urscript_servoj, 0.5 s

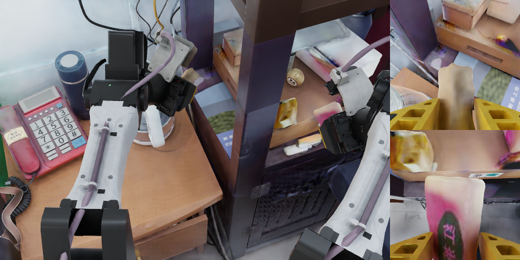R joints -52 78 84 -75 -21 -49, 224 -335 258, 50 -4 -86, 1 -100 5, 37. L joints -21 105 94 -33 30 24, 436 -109 238, 41 -68 -61, -85 -53 2, 28. Camera -98 55 916, 52 -19 -83, -34 -94 0
servoj([-0.9061, 1.3611, 1.4711, -1.3088, -0.3733, -0.8529]) # right
rq_move(155) # right
servoj([-0.3748, 1.8372, 1.6376, -0.5684, 0.5191, 0.4111]) # left
rq_move(178) # left

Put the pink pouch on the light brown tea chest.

servoj([-0.8522, 1.5733, 1.5643, -1.2184, -0.2768, -0.6454]) # right
rq_move(159) # right
servoj([-0.4856, 2.0061, 1.8061, -0.6454, 0.6498, 0.5620]) # left
rq_move(186) # left
